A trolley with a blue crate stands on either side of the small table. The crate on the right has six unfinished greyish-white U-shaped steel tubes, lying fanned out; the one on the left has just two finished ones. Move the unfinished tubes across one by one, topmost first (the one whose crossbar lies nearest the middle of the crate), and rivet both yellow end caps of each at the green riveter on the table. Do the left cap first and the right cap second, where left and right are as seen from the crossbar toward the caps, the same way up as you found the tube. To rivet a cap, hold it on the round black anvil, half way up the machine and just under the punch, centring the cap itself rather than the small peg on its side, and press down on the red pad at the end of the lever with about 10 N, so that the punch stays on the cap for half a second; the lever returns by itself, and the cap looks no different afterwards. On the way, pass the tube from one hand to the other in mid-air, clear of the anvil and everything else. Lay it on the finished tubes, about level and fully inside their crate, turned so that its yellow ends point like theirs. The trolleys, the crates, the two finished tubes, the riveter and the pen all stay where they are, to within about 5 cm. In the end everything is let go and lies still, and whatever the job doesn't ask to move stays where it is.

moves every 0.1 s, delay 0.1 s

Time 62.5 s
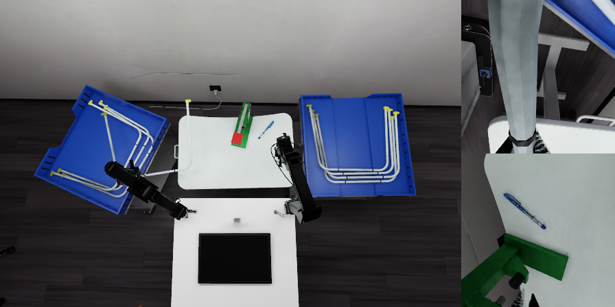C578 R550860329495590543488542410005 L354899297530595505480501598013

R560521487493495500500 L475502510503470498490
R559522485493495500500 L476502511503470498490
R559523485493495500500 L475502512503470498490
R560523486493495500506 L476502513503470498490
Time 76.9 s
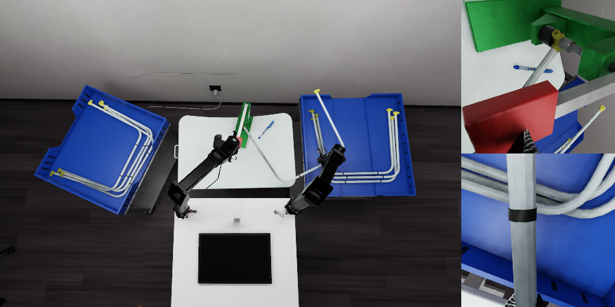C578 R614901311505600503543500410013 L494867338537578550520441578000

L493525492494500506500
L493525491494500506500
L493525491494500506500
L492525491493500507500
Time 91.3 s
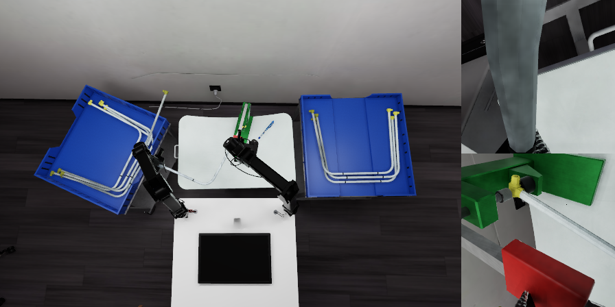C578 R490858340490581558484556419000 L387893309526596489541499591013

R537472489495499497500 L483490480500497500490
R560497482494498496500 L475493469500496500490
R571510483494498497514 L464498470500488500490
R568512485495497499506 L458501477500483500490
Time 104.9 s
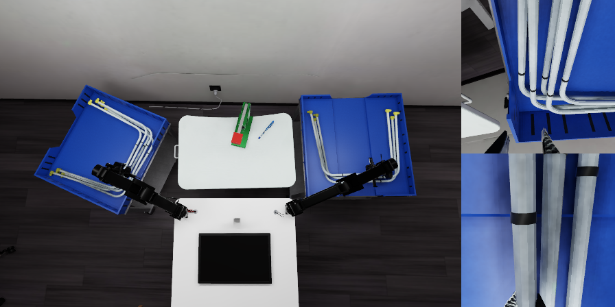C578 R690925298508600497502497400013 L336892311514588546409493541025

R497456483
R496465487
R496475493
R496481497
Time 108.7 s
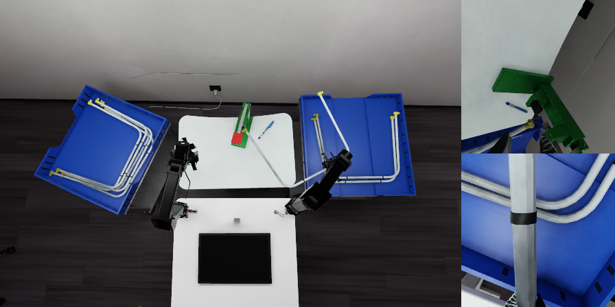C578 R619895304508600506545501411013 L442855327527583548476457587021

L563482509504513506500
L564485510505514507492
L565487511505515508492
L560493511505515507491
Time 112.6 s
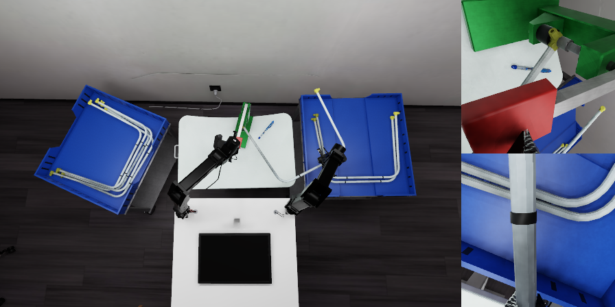C578 R615898311509600505543500410013 L494867338536578551520440578000

L492526491493501506500
L492526490492501506500
L491527490492501507500
L491527490492501507500
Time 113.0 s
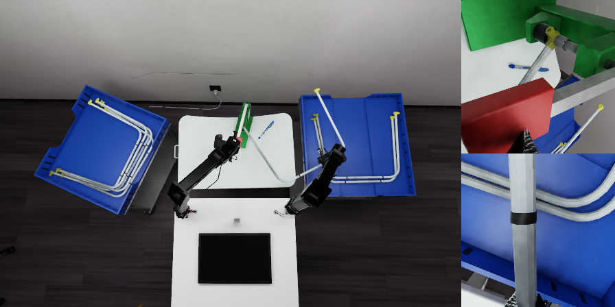C578 R615898311509600505543500410013 L495867339537577551520439577000

L491526490492500506500
L492526490492500506500
L492526490492500506500
L491527490492500506500
L491527490492500506500
L491527490492500506500
L491522490492500506500
L491517491492500506500
L492507491492500506500
L492496492493500506500
R496494498 L492481494494500505500
R492488496 L495468497496500503500
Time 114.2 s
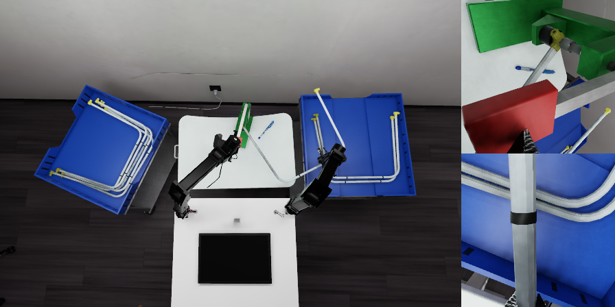C578 R615898311509599505544501410013 L494864338534581548522444579000

R475489491 L491464493495500502514
R460493487 L487464488493500503506
R445497486500505502490 L473483473488501504506
R440498488501510502490 L462501462484502505500
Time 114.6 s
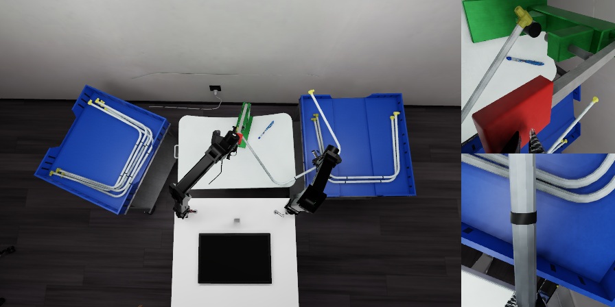C578 R605895307511599504545499410013 L491848336534582546523446581007

R436498490501515502490 L458509457483502504509
R433498490501518502490 L459509457484502503507
R431498489500521501490 L462514457484503503511
R430499489500523501490 L464519457483503503508
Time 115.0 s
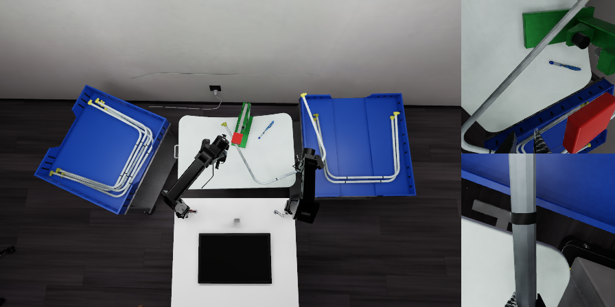C578 R580894303511599503533499406013 L477850322531591529526463589016

R431499489501524501490 L473529460482503502511
R433499489501524500490 L481537463482503502508
R434499490501524499490 L495542472484503502508
R433498491501524499490 L505541481487502501500
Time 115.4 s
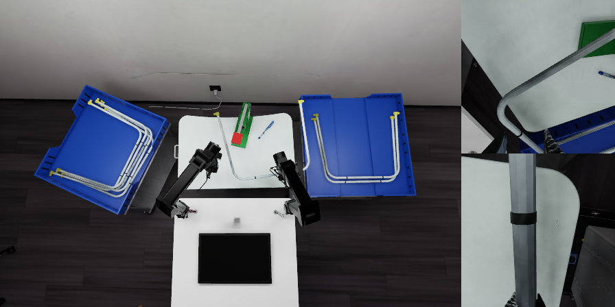C578 R552894297511599500512498401013 L468862308528596508530483594029

R432498492501524499490 L510537488489501500500
R433498492501524499490 L510534490490501500500
R439498493501521498490 L508527491492500500500
R445498495502519498490 L507523492493500501500
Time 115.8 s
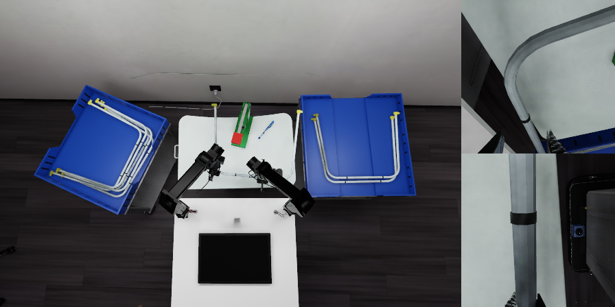C578 R525894292511599496488498401013 L471875304527596496533495594032

R457499496502516498490 L505516493494500500505
R466499497501514497490 L503512494495499500505
R479498499501510497490 L501506494496499500500
R488498500502507497490 L500503495
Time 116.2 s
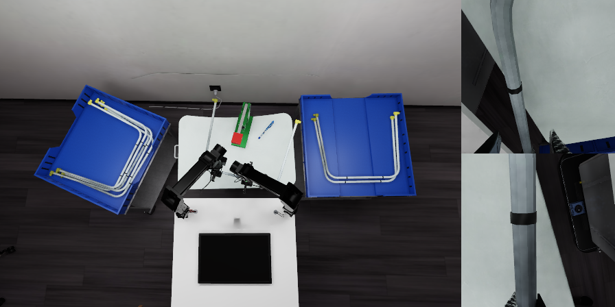C578 R507895289510599495472498404013 L473881303527596492534499594036

R498498501502504497490 L499501495
R503498503502502497490 L499501495
R505498503502501497490 L499501495
R505498504502501497490 L499501495
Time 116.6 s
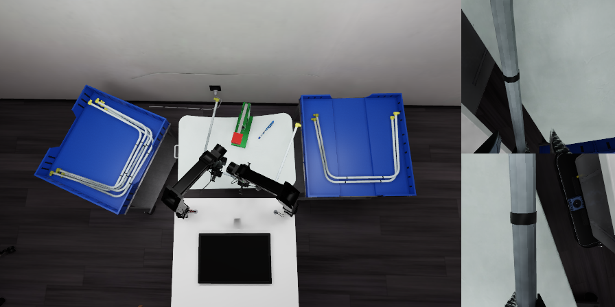C578 R504895288510599494468498405013 L473881303527596491533499594036

R505498504502501497490 L499501496
R505498504502500497490 L499501497
R505499503502500497490 L499501498
R503499503
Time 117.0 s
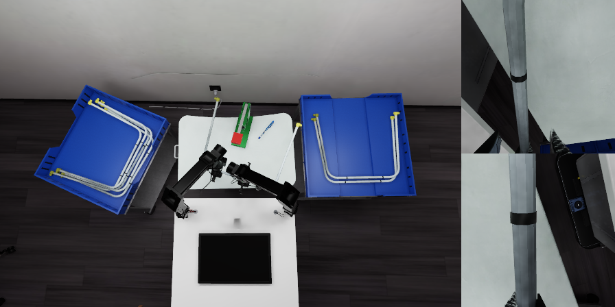C578 R504894289511599495467499406013 L473881302527596490533501594036

R502500502
hold
hold
hold
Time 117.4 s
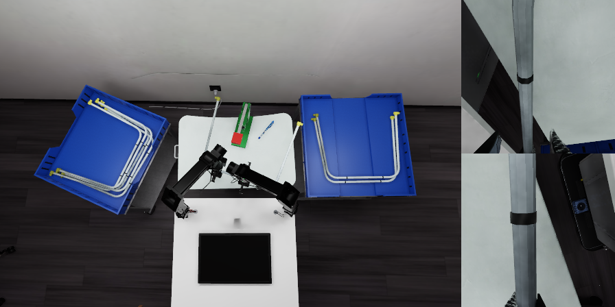C578 R505894289512599496467500406013 L473881302527596489533501594036

hold
L501505499
L503510498
L506519497
L508525496
L509526497
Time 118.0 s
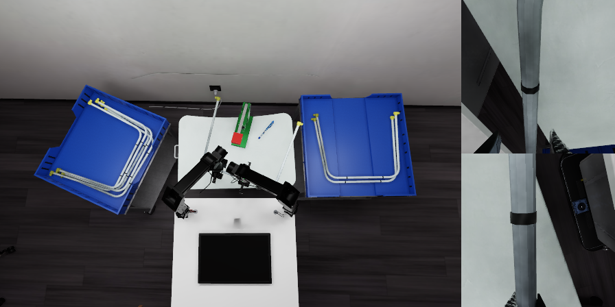C578 R505894289512599496467500406013 L474886300527596488533503594036

L509523500
L507517502
L505512502
L503506502501500500464
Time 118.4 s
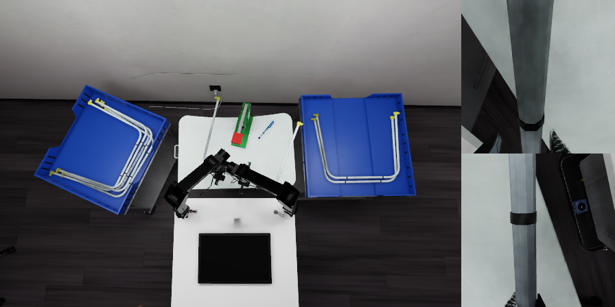C578 R505894289512599496467500406013 L476894299527595488533503594036

L501503502501500500464
L500501502501500500479
L500500500500500501489
L500500500500500501489
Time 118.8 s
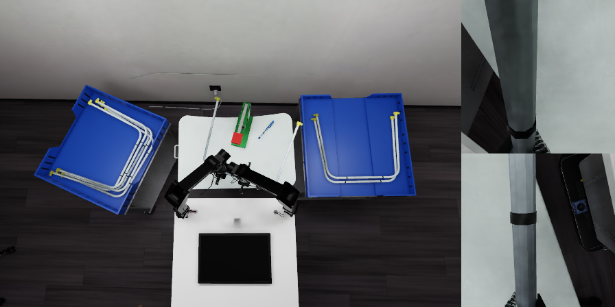C578 R505894289513599496467500405013 L477895299527596489533502594013

L499500501500500500489
L500500501
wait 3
R500500500500500500522
R500500500500500500522
R499500499499500501517
R498500495497500502500 L504498503
R498500495497500502500 L504498503
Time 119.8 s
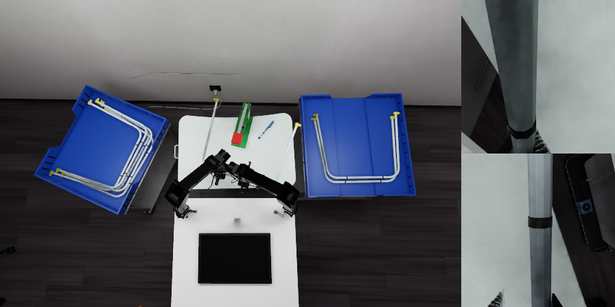C578 R505894291513599498467502406033 L476896298525596487532504595013

R498500496 L504498502
R499500497 L503498501
R500494498 L502498500
R500489499
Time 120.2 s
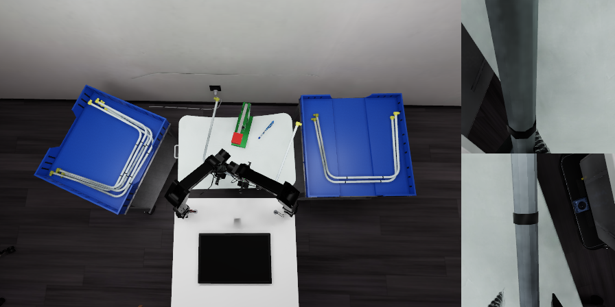C578 R505894290512599496467500406033 L476896299526596488532503595013

R500478501501499500500 L493499499
R501470502 L486499498
R503461511505498500500 L470499496
R505456519509496500500 L459500494
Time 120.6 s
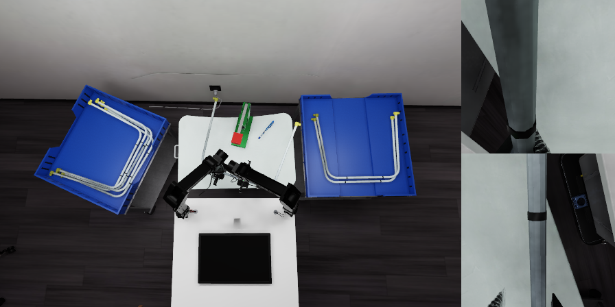C578 R504885291510599498467501406033 L473896298528595489533502595013

R505452527513494500492 L445500490
R506450530514494500492 L436500489
R505451533515493501490 L432499487500502500490
R504451534515493501494 L432499487
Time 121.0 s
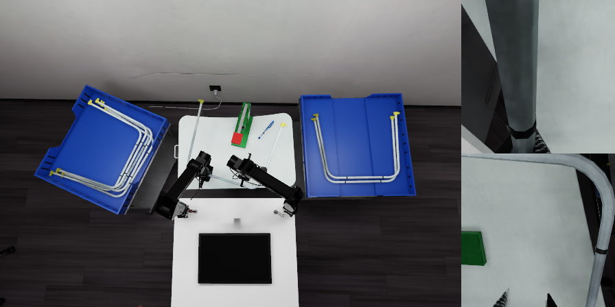C578 R504867301506599514472515405025 L451895295528596491530501595013

R499456540516493501491 L433500487499504499490
R495461544517493501494 L435500487499504499490
R489475548516492500491 L437499488499505498490
R484482550516492501493 L439499490498506498490
